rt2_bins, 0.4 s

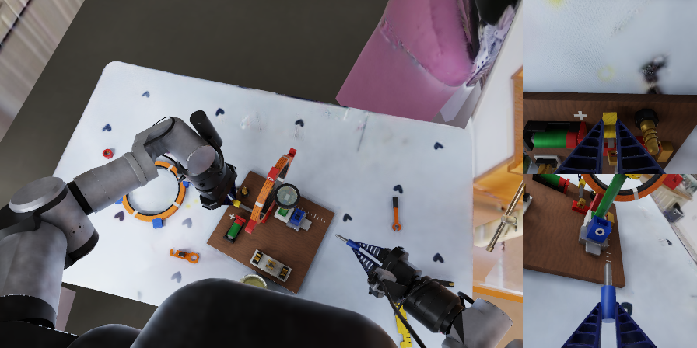R 327 -206 87, 48 76 -44, 84 -25 49, 14. L 385 125 41, -5 -25 -97, 98 -22 0, 14. Camera 140 -12 915, 36 8 -93, 23 -97 0

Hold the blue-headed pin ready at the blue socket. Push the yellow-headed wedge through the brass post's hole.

0 133 129 129 126 126 131 255 131 122 128 128 128 119 255
